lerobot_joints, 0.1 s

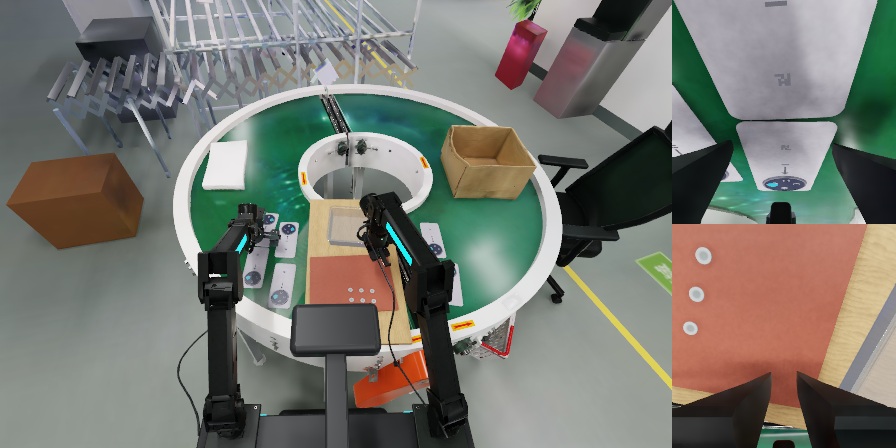R joints 18 136 131 -84 1 92, 444 -116 111, 1 0 -100, 96 27 1, 20. L joints 4 142 110 -28 5 7, 588 276 12, 51 -5 -86, 9 100 0, 82. Camera -104 27 922, 64 -2 -76, -1 -100 2
{"right_j1.pos": 18.5, "right_j2.pos": 135.9, "right_j3.pos": 130.8, "right_j4.pos": -83.5, "right_j5.pos": 1.3, "right_j6.pos": 91.7, "right_grip.pos": 24, "left_j1.pos": 3.6, "left_j2.pos": 141.8, "left_j3.pos": 109.5, "left_j4.pos": -27.6, "left_j5.pos": 5.2, "left_j6.pos": 7.2, "left_grip.pos": 98}

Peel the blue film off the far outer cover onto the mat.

{"right_j1.pos": 18.5, "right_j2.pos": 135.9, "right_j3.pos": 130.8, "right_j4.pos": -83.5, "right_j5.pos": 1.3, "right_j6.pos": 91.7, "right_grip.pos": 24, "left_j1.pos": 3.5, "left_j2.pos": 142.0, "left_j3.pos": 109.7, "left_j4.pos": -27.9, "left_j5.pos": 5.2, "left_j6.pos": 7.5, "left_grip.pos": 97}
